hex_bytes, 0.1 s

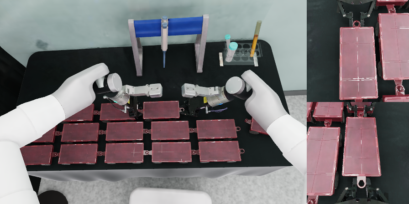R 66 849 331, -71 71 0, 0 -1 100, 18. L -120 845 329, 31 95 0, 1 0 -100, 18. Camera 886, -6 92 40, 100 7 0

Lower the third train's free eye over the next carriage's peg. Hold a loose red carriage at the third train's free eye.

800800800800800800FFF8068007FF800800800FFF
